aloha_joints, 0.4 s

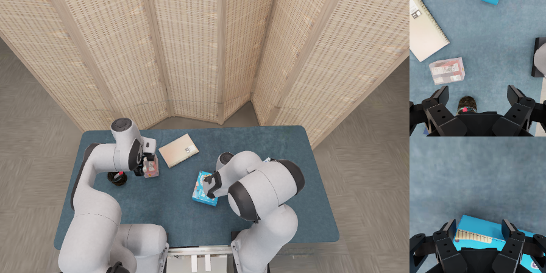R joints 50 6 -25 -165 13 171 57, 322 -129 46, 1 0 -100, -100 0 -1, 67. L joints 0 -41 1 -155 1 112 45, 320 255 315, -3 1 -100, -100 1 3, 85. Camera -87 -16 1268, 50 -1 -86, -2 -100 0
[-0.003, -0.720, 0.011, -2.698, 0.017, 1.952, 0.791, 1.00, 0.867, 0.098, -0.440, -2.887, 0.227, 2.984, 0.987, 0.79]

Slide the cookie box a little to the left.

[-0.003, -0.720, 0.011, -2.698, 0.017, 1.952, 0.791, 1.00, 0.864, 0.096, -0.440, -2.883, 0.221, 2.968, 0.990, 0.78]
